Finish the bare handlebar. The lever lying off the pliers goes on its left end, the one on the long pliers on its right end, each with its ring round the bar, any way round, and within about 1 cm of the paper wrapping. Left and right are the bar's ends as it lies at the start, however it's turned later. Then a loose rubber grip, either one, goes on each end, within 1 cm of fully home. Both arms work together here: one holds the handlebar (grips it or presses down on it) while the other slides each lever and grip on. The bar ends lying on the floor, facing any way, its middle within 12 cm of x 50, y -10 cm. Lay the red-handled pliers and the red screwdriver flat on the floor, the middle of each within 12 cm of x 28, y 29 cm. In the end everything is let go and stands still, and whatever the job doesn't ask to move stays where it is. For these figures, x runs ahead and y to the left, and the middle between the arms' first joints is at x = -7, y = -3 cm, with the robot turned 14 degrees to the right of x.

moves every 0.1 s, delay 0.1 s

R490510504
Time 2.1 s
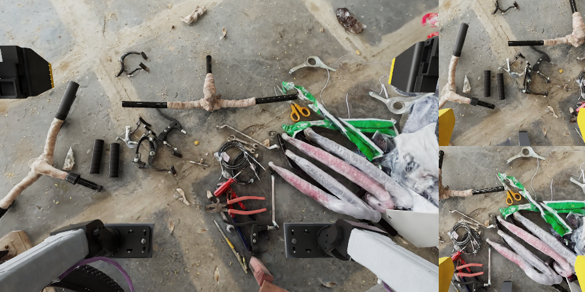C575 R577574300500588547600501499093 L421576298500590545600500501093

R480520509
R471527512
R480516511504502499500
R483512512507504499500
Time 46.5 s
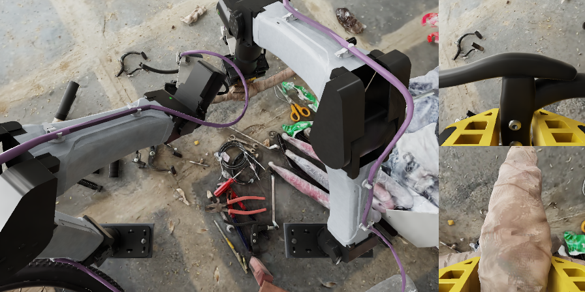C575 R514639336499599510595498531045 L476633327480567572597525503021

R496501498 L504501500
R496500498 L504501500
R496500498 L504501500
R496500498 L504501500
R496500498 L504501500
R496501498 L503500500
R496500498 L503500500500501498535
R496500498 L503500500500501498535
R497500499 L505487485500501499527
R505500503 L498475470
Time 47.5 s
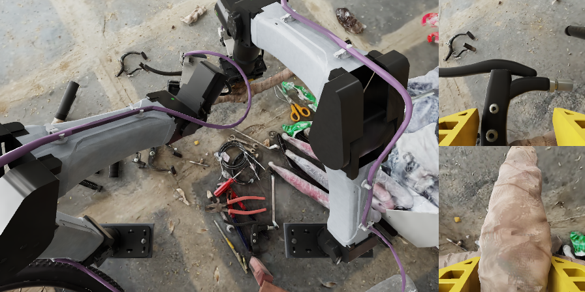C575 R512639335496600508594501533045 L479633327484568572598522501055

R506500504 L497474456498499501500
R505500506502502498490 L492474448495500499500
R508500506502502497490 L476485453493497501500
R510501504501502497490 L462505452489495503500
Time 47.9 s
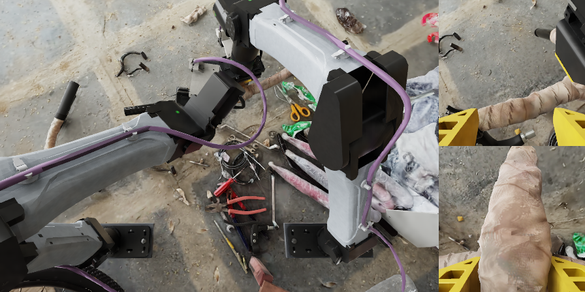C575 R511639334494600508594503534045 L487623315496569572599511495055

R510500505502502497490 L458519448486496505500
R508500504501502497490 L459522443485497504500
R506500503501501497490 L465515456489498505500
R506500502 L466513458490498503500
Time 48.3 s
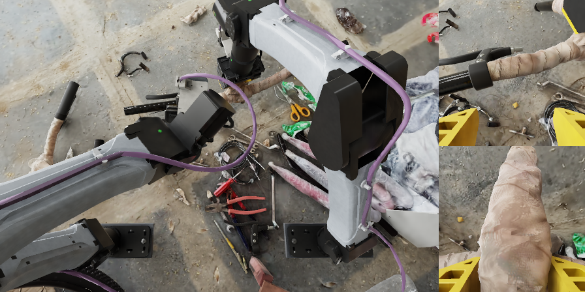C575 R511639335495600509594501534045 L484626302500576565600506494055

R505501501 L466515456489498503500
R504501500 L463519447487499503500
R503500500 L466515459490498504500
R502500500 L469517459490498504500
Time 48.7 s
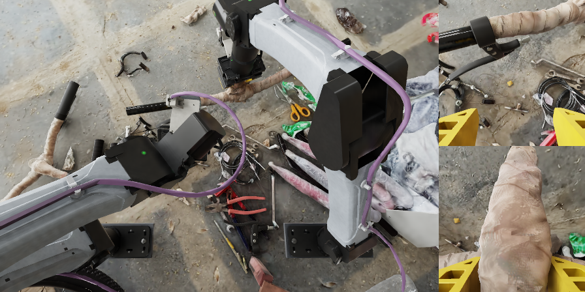C575 R512639335497599509594500533045 L482628292506581558600499491055

L471521457489498503500
L471524452487499503500
L474526451487499502500
L478527453487498502500
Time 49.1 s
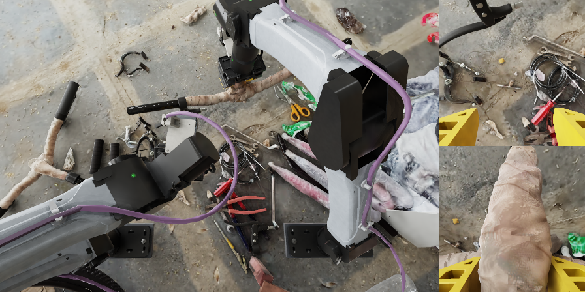C575 R512639335497599510594500533045 L483633279514586549599491488055

L479528456487498502500
L483529459487498502500
L486530462488498501500
L490529464489498501500
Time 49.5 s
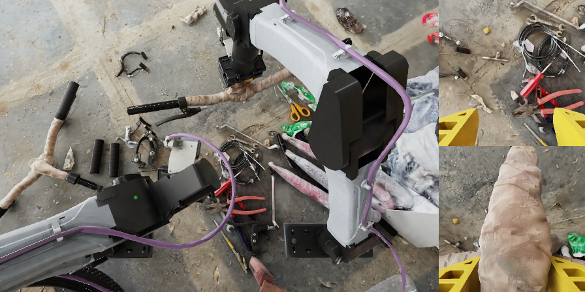C575 R512639335497599510594500533045 L485638267519590538598485487055

L496531468490498500494
L501533472490497500494
L504536474490497499500
L506535475490497499500
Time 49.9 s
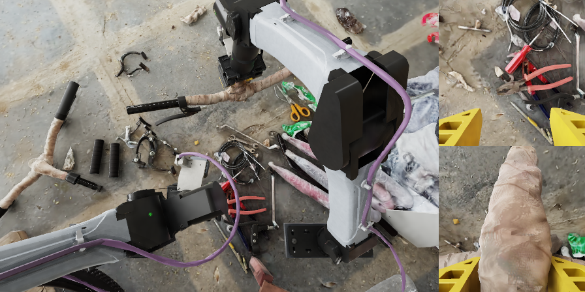C575 R512639336497599510594500533045 L492647255526593525596477487050

L508533476491498498500
L510532477491498497500
L501525486495498499500
L501525487495497499500
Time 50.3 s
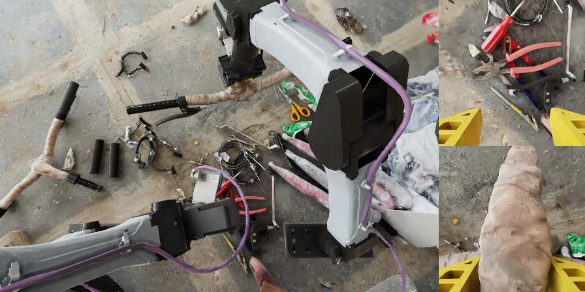C575 R512639335497599510594500533045 L501655247533593515594469488050

L503526485494498498500
L507532481493499498500
L499525487495499500500
L501524488495498499494
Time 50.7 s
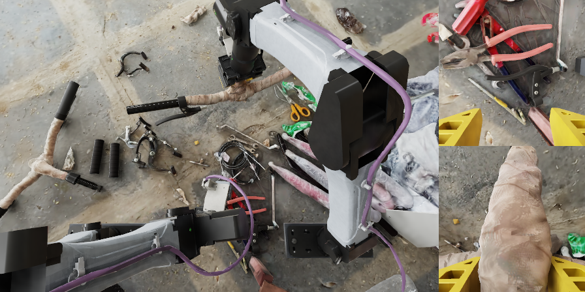C575 R512639335497599510594500533045 L506661241537593508593464490050

L505523487494498498494
L507528483493499498500
L504522488495499499500
L507515492497499497500
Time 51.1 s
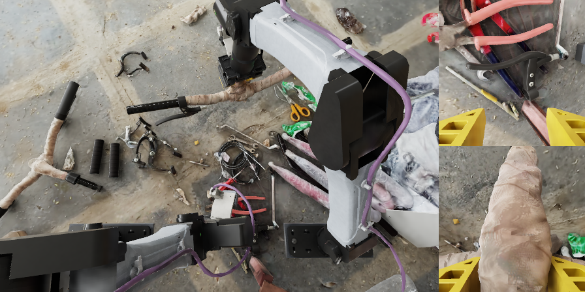C575 R512639335497599510594500533045 L511669234541591498591459492044

L509511495498498497500
L508512496498498498500
L504512498498498499500
L500510500
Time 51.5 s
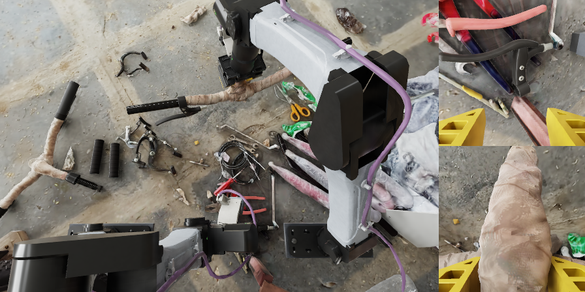C575 R512639335497599510594500533045 L517672230546589494589454494044

L498509502500498501500
L497509502500499501500
L495509503
L494510503
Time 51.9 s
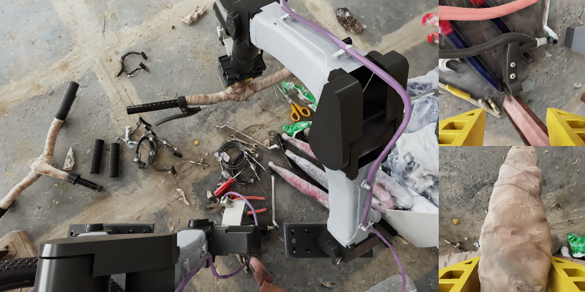C575 R512639335497599510594500533045 L519673228548587492587451495044

L494510503501499503500
L493508505501499503500
L490507507502498503500
L488506508503498504500
